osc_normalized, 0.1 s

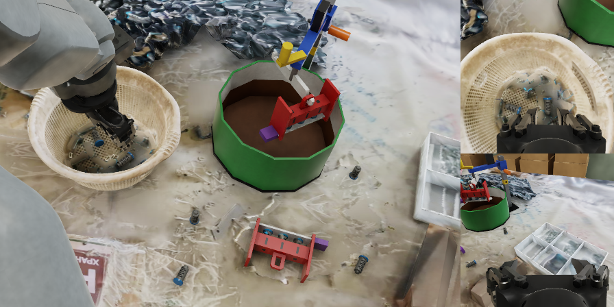R 293 -464 217, 75 29 -59, 35 -94 -1, 89. L 554 222 72, 16 -19 -97, -76 -66 0, 34. Camera 9 197 851, 55 -17 -82, -9 -99 14

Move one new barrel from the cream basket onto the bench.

[0.000, 0.000, 0.000, 0.000, 0.000, 0.000, -1.00, 0.007, -0.002, -0.037, 0.000, 0.000, 0.000, 0.37]
